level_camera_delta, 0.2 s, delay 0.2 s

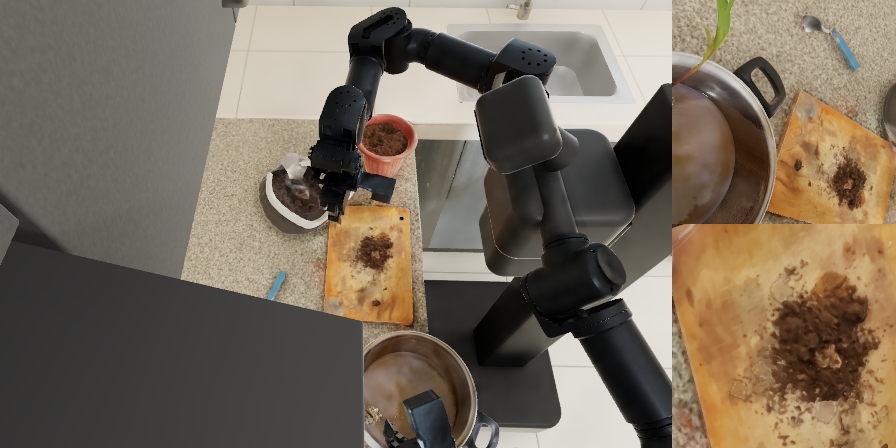R 3 928 601, 2 100 0, -31 1 -95, 21. L 113 809 116, -20 77 61, 94 -1 33, 41. Camera 1054, 0 85 53, 100 0 0

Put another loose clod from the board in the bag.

R409509584499497502479 L500500500500500500499
